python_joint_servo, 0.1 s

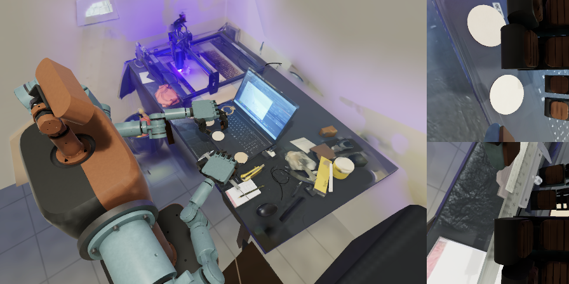R joints 118 -104 0 41 -83 -59 -59, 417 16 49, 13 7 -99, -99 6 -13, 31, tips -69 -78 102, -82 -129 117, -53 -126 111, -14 -82 62, 5 -92 53. L joints -99 -78 -62 86 -149 0 -43, 514 176 96, -1 -9 -100, 100 -9 0, 51, tips -74 74 108, -81 135 115, -57 147 113, -12 82 61, 8 92 53. Camera 57 -418 977, 36 49 -79, 80 -60 0
right.servo_j([2.064, -1.817, 0.002, 0.714, -1.440, -1.034, -1.022])
right.gripper.move(0.031)
right.move_thumb(-0.069, -0.078, 0.102)
right.move_index(-0.082, -0.129, 0.117)
right.move_middle(-0.053, -0.126, 0.111)
right.move_ring(-0.014, -0.082, 0.062)
right.move_little(0.005, -0.092, 0.053)
left.servo_j([-1.719, -1.360, -1.085, 1.497, -2.602, 0.000, -0.757])
left.gripper.move(0.051)
left.move_thumb(-0.074, 0.074, 0.108)
left.move_index(-0.081, 0.135, 0.115)
left.move_middle(-0.057, 0.147, 0.113)
left.move_ring(-0.012, 0.082, 0.061)
left.move_little(0.008, 0.092, 0.053)

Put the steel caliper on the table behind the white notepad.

right.servo_j([2.104, -1.713, 0.088, 0.876, -1.402, -0.977, -1.104])
right.gripper.move(0.023)
right.move_thumb(-0.069, -0.078, 0.103)
right.move_index(-0.083, -0.129, 0.117)
right.move_middle(-0.053, -0.125, 0.110)
right.move_ring(-0.014, -0.081, 0.062)
left.gripper.move(0.054)
left.move_thumb(-0.073, 0.074, 0.107)
left.move_index(-0.080, 0.135, 0.114)
